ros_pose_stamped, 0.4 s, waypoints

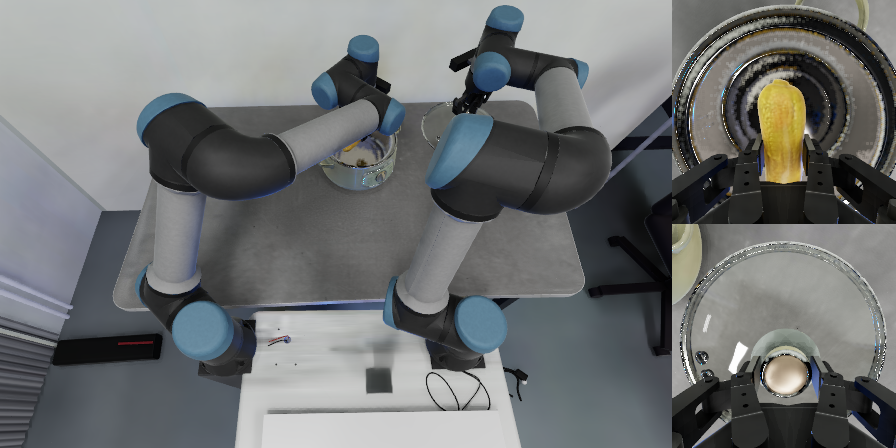R 600 -381 219, 0 0 -100, 52 -86 0, 43. L 595 -68 159, 0 0 -100, -64 -77 0, 31. Camera -177 9 998, 48 0 -88, -2 -100 -1
right_pose: {position: {x: 0.6002, y: -0.3811, z: 0.2186}, orientation: {x: -0.963, y: -0.268, z: 0.001, w: 0.001}}
right_gripper: {position: 0.0431}
left_pose: {position: {x: 0.5948, y: -0.0678, z: 0.1586}, orientation: {x: -0.940, y: 0.340, z: -0.002, w: 0.001}}
left_gripper: {position: 0.0314}

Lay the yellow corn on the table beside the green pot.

right_pose: {position: {x: 0.6002, y: -0.3811, z: 0.2185}, orientation: {x: -0.963, y: -0.268, z: 0.001, w: 0.000}}
right_gripper: {position: 0.0031}
left_pose: {position: {x: 0.5956, y: -0.0426, z: 0.1834}, orientation: {x: -0.941, y: 0.340, z: -0.001, w: 0.001}}
left_gripper: {position: 0.0000}
